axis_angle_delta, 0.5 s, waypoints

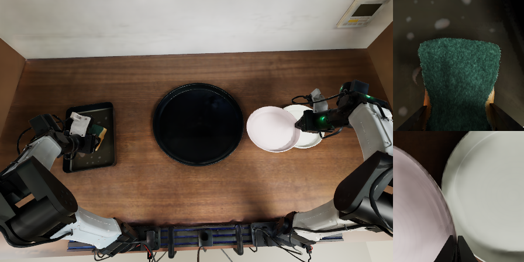R 348 -340 103, 25 29 -92, 1 -95 -30, 3. L 344 416 31, 43 -11 -90, -21 -98 2, 49. Camera 70 27 794, 36 -1 -93, -3 -100 0

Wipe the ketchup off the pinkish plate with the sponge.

right position: 1.7 -4.9 1.3; rotation: 0.59 -0.76 0.28 5.4; gripper: 0.0
left position: 0.2 0.5 -1.2; rotation: 0.16 -0.99 -0.04 1.6; gripper: 4.3
